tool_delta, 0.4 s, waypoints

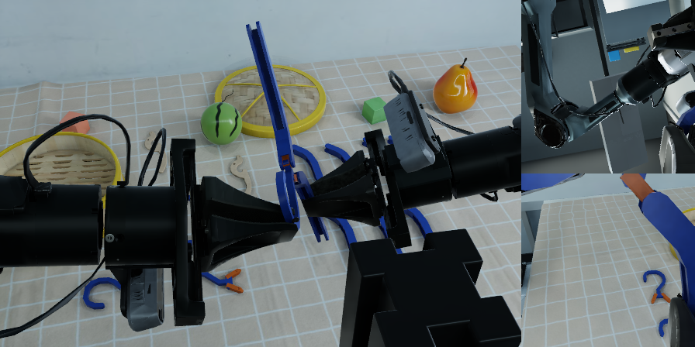R 56 399 362, -95 31 -1, -1 2 100, 12. L 13 319 262, 97 18 15, -11 -22 97, 7. Camera 647, 0 71 71, 100 0 0

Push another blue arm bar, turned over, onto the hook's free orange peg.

R508492499500500499488 L510507503500502499493
